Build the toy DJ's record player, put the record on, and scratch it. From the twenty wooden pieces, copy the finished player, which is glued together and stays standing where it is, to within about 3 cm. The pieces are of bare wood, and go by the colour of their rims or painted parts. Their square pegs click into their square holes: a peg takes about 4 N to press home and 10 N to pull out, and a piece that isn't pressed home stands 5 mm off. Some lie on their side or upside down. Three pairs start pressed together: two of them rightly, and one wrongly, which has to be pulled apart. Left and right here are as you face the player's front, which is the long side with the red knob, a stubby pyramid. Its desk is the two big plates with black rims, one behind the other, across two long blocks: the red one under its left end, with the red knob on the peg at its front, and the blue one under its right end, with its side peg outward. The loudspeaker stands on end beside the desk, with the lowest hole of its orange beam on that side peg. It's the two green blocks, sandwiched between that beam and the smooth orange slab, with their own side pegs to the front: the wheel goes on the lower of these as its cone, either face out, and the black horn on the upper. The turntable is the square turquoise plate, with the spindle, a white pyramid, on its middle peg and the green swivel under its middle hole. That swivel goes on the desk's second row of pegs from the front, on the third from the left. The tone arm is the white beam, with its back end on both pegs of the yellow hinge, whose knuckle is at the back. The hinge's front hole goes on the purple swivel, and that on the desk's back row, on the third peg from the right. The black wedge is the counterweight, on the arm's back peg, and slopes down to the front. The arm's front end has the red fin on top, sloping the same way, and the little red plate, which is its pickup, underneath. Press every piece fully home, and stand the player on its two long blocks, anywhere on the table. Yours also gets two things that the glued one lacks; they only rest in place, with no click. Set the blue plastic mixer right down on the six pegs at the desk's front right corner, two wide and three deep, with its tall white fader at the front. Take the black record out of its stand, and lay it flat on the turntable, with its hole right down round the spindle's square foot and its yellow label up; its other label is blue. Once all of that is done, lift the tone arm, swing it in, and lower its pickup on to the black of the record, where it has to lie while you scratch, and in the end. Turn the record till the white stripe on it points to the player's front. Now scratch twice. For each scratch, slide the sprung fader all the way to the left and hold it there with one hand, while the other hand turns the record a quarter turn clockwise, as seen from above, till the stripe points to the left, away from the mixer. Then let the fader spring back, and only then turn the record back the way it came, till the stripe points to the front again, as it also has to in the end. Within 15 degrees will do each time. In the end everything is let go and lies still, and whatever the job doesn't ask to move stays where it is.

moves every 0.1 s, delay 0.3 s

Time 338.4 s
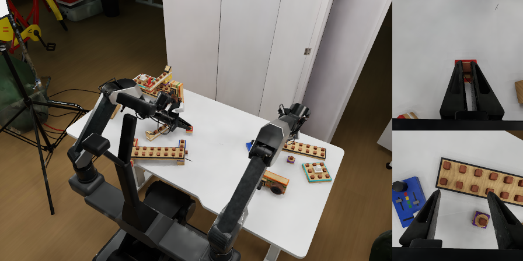C544 R598738489512580558599497483061 L492752518586550497496501400013

R517502496502505501500 L499504499
R513502497502504501500
R512502497502504501500
R510502498501504501500
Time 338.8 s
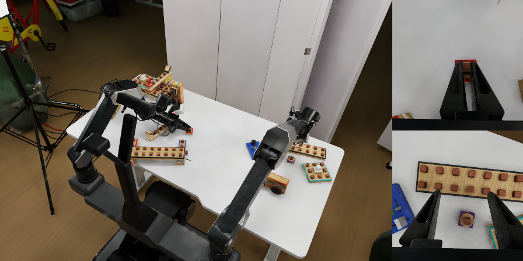C544 R606738487517578560597498475061 L492753518586550497496501400013

R509504498501503501500
R507505498501502500500
R507505498501503500500
R503506498
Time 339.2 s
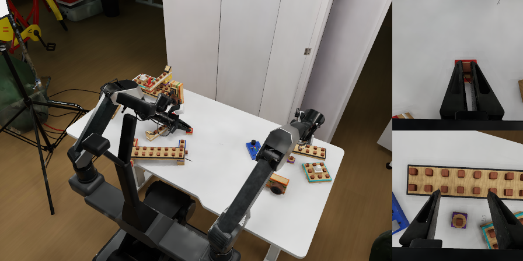C544 R610739486519577561596500470061 L492754518586550497497501400013

R501506500
R500508500
R500508500
R499506499
